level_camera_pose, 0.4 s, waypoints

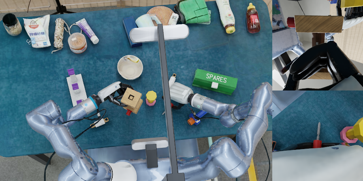R 153 1437 464, -30 89 -34, -79 -3 62, 15, tips -5 98 111, -22 109 141, -25 79 89, -39 79 74, -58 82 68. L -16 1308 444, 89 -5 -45, 44 -6 89, 23, tips 3 97 120, 24 116 143, 24 77 86, 39 75 74, 56 75 66. Camera 1474, 0 94 35, 100 0 0
R538859366470589466421497562015t500500500i500500500m500500500r500500500l500500500 L496827361589495455544494589023t500500500i500500500m500500500r500500500l500500500

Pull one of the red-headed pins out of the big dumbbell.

R537867363471589464424501564000 L496827361589495456544494590000
